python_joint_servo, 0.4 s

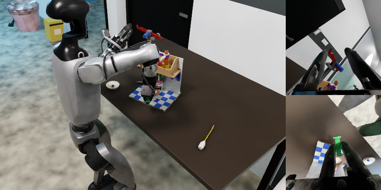R joints -103 -47 110 0 -72 -56 -5, 252 -111 88, -2 6 -100, -79 61 5, 11. L joints -20 26 -37 -29 -42 -37 39, 306 105 329, 81 9 58, -44 -56 70, 43. Camera -293 -829 783, 47 65 -60, 81 -58 0
right.servo_j([-1.791, -0.814, 1.928, -0.006, -1.249, -0.982, -0.086])
right.gripper.move(0.011)
left.servo_j([-0.352, 0.457, -0.639, -0.499, -0.737, -0.650, 0.681])
left.gripper.move(0.043)

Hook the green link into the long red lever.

right.servo_j([-2.114, -0.898, 1.910, 0.094, -0.674, -1.117, 0.196])
right.gripper.move(0.000)
left.servo_j([-0.328, 0.641, -0.689, -0.365, -0.386, -0.489, 0.618])
left.gripper.move(0.044)
